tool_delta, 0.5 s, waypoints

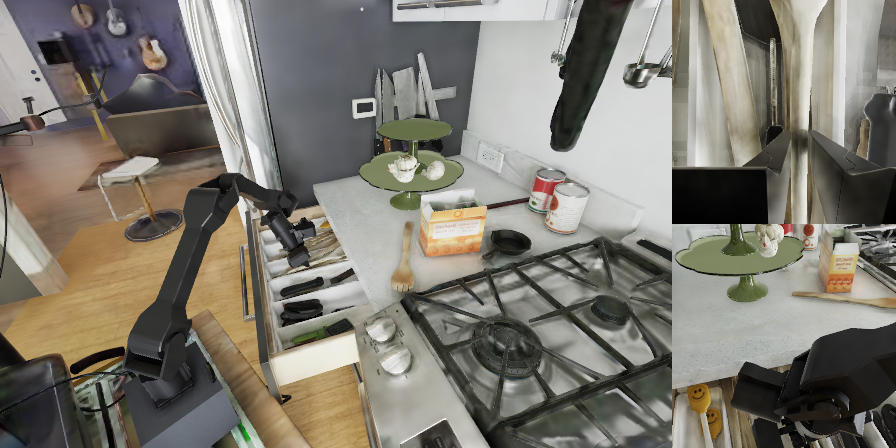R -154 646 788, 37 93 -2, 29 -13 -95, 9. Camera 544, -5 54 84, 100 9 0

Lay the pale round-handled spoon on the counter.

R514507439502468490491
